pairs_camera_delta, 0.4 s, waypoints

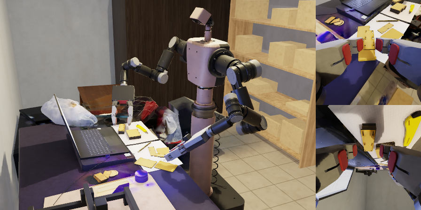R -228 116 2033, 0 91 -42, 100 -1 -2, 76. L 56 256 1618, -68 49 55, 49 -25 84, 31. Camera 859, 0 -94 -34

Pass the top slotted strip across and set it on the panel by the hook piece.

R: grip=-1 | L: position x=+10 y=+32 z=-4 rotation rx=+0.1 ry=-1.9 rz=-0.7 grip=-1
